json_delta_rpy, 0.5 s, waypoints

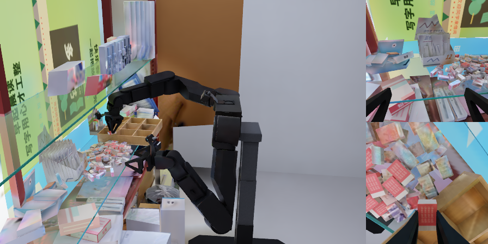R 707 -163 84, 16 7 -99, 67 -74 6, 22. L 496 280 142, 98 -15 -9, -15 -99 0, 99. Base. Camera 164 1639 806, 9 -94 -34, -100 -9 0

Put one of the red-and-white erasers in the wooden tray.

{"right": {"position": {"x": 28.7, "y": -80.6, "z": 3.2}, "rotation": {"roll": -1.2, "pitch": -2.4, "yaw": -37.8}, "grip": 0.18}, "left": {"position": {"x": 0.1, "y": 0.0, "z": -0.1}, "rotation": {"roll": -0.1, "pitch": 0.1, "yaw": 0.0}}, "base": {"forward": -0.1, "left": -0.1, "turn_left": 0.0}}
